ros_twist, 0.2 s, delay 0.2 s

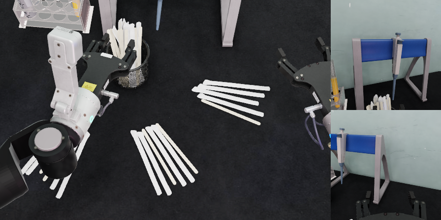R 565 -256 195, 94 33 -8, 33 -94 0, 71. L 579 81 176, 92 -32 -23, -31 -95 8, 44. Camera 164 -1 855, 38 -1 -93, 2 -100 2

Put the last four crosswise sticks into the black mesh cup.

right_twist: {linear: {x: 0.000, y: 0.000, z: 0.000}, angular: {x: 0.00, y: 0.00, z: 0.00}}
right_gripper: {position: 0.072}
left_twist: {linear: {x: -0.040, y: 0.115, z: 0.030}, angular: {x: 0.01, y: -0.07, z: 0.04}}
left_gripper: {position: 0.047}
